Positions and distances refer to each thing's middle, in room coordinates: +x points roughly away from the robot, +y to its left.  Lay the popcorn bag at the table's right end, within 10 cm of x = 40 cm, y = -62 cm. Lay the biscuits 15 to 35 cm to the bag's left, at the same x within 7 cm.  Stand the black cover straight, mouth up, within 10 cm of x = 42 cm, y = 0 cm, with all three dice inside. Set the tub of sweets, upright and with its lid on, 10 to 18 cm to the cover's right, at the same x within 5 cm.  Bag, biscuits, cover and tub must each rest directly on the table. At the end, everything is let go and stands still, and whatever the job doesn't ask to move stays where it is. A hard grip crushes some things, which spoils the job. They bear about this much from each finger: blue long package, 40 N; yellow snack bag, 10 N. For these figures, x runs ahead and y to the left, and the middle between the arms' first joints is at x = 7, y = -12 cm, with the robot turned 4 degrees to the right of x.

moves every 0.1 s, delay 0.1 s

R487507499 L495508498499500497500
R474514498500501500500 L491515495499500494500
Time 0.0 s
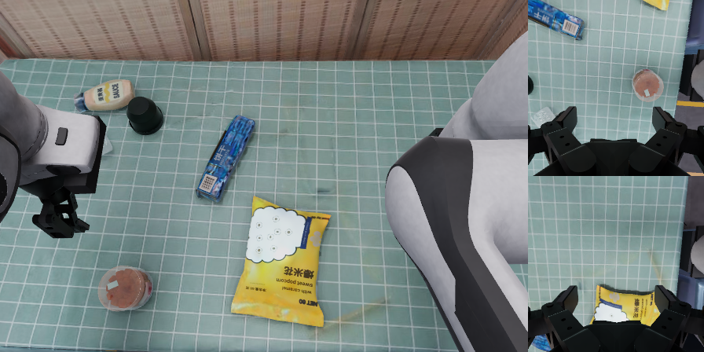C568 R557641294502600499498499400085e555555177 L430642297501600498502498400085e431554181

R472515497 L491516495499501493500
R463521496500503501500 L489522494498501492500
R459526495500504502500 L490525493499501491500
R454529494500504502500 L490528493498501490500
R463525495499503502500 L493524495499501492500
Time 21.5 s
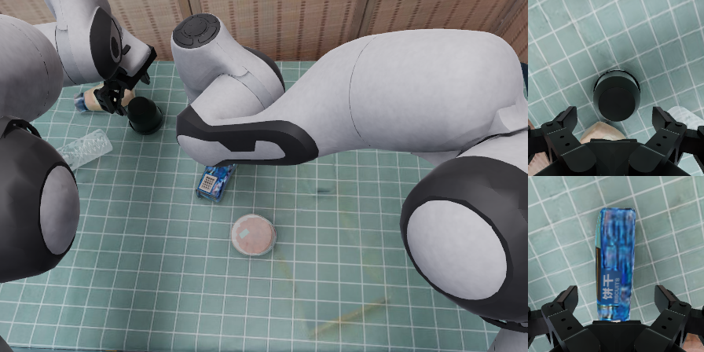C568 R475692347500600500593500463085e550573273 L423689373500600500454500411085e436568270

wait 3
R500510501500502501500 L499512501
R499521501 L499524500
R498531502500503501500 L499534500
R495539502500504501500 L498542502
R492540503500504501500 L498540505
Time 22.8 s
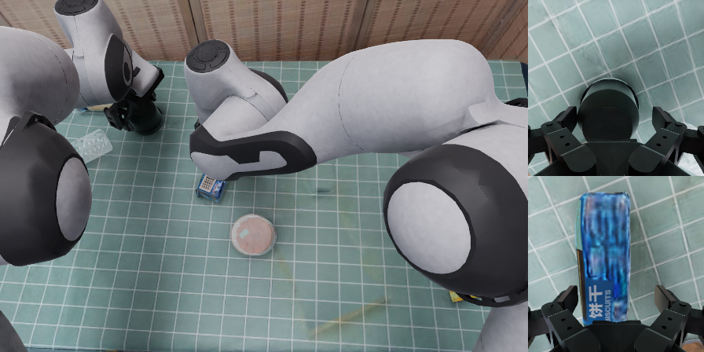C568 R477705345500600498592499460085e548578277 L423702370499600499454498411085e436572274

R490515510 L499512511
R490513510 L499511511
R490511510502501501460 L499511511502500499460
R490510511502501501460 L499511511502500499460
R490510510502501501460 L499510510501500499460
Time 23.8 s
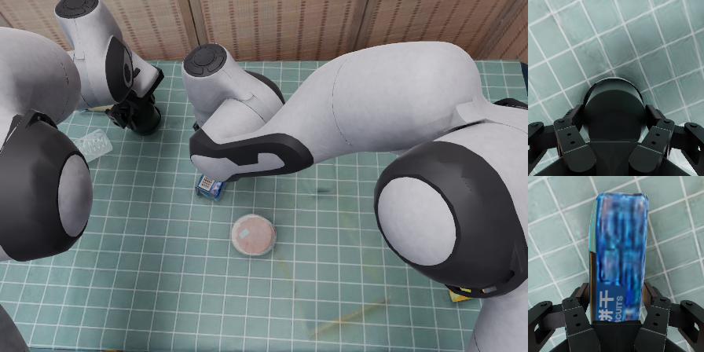C568 R475707347500600501591501459058e547580279 L422703371500600500454500411068e436573275

R498509500 L501507504
R498509500 L501507503
R499509500 L501507502
R499505500 L501502502
R499501500 L501497501
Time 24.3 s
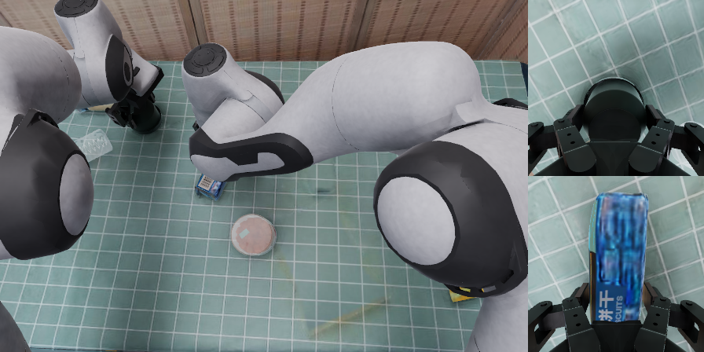C568 R475707348500600501591501459058e547580279 L422703372500600501454500411068e436573276

R499497500 L501492501
R499493500 L501487500
R499486500 L501475500
R499479500 L501462499
R499469499 L500444497
R500459497 L499429494
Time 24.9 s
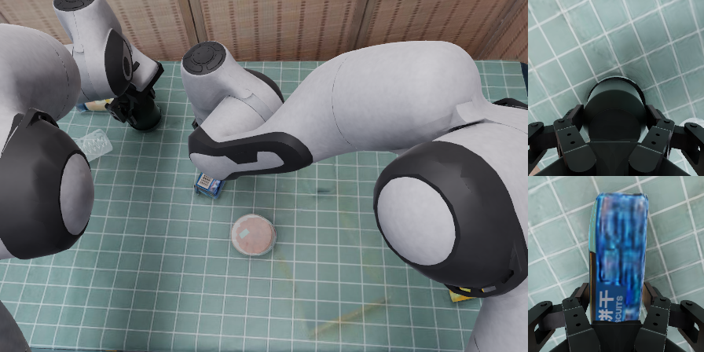C568 R474706349499600502591501459058e547580279 L423700374500600501454501411068e435572275

R503447495 L498418491
R505438493 L498414488
R506449492 L498434486
R507464491498498500490 L498457485499500503490
R506480490497498500490 L498478485498499503490
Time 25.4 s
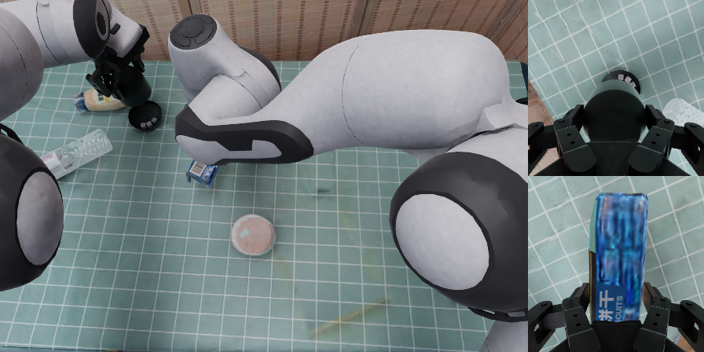C568 R473692351500600503590502457058e548575275 L423677376503600502453503412068e434565267

R506490487496497500490 L497491485498499503490
R506493486495497500490 L497494485497499504490
R506493487496497500490 L497493485498499504490
R505493489497498500490 L498492487498498503490
R505493492 L500491490
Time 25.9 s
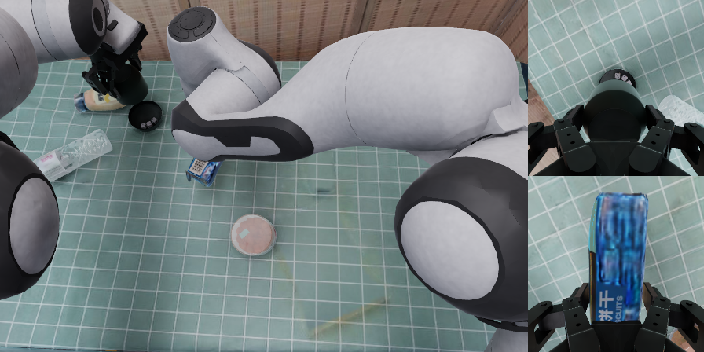C568 R474690349500600501591501458058e549573273 L423675374501600501453501412068e434564266

R504493494 L500491492
R502495497 L499493495
R501498499 L499497497
hold
R499502501 L500503501
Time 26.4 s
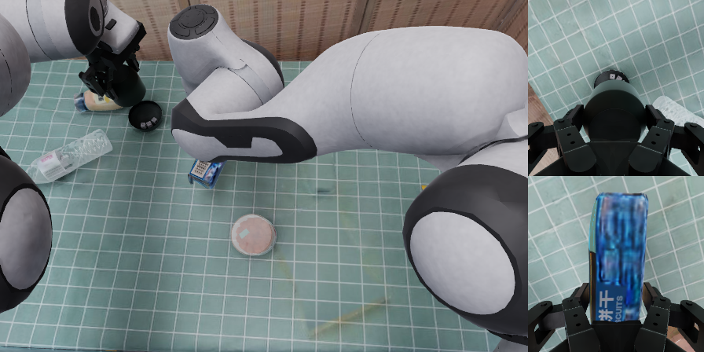C568 R475688347500600500591500459058e549571272 L422672372500600500454500411068e435562263

R499502501 L500503502
R499502502 L500502503
R499502502 L500502503
R499502502 L500502503
R499502502 L500502503
R499502502 L500502503
R499502502 L500502503
R508499495 L503500497501500495490
R518497489 L506499490501500489490
R530494481 L509497481501500483490
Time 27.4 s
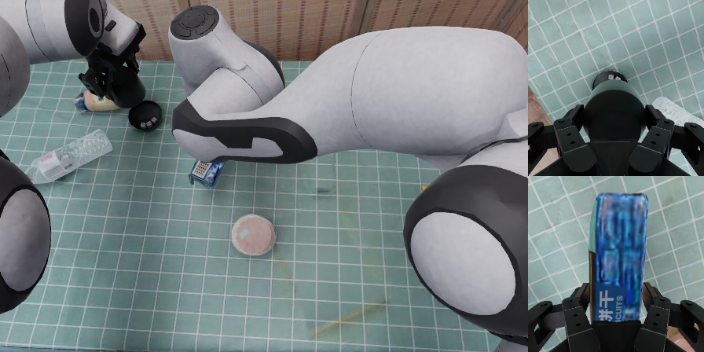C568 R476688347501600500591499459058e550570271 L423673371501600500455500411068e434562263

R539490475 L511494473502501478490
R535488476 L509491473502502480490
R537488473 L510488470502502479490
R538489471 L513486468503502478490
R533491473 L515486471502502480490
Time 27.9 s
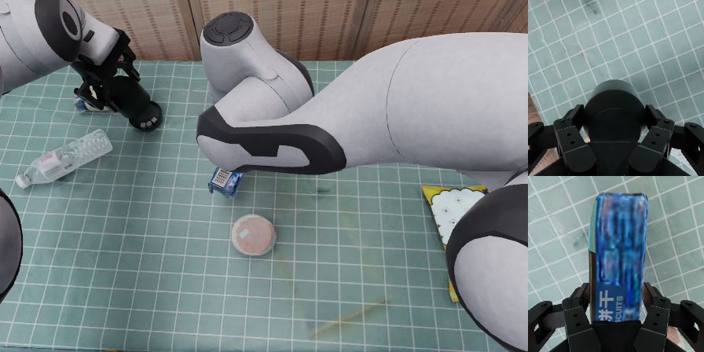C568 R487687341500600498591499458058e555565265 L425674365521598500457510410068e431560260

R537492472 L515486469503502479490
R539493471 L516486469503502478490
R535493474 L514487472503502480490
R538494474503499499490 L513486471503501479490
R540495473503499499490 L514485471504501478490
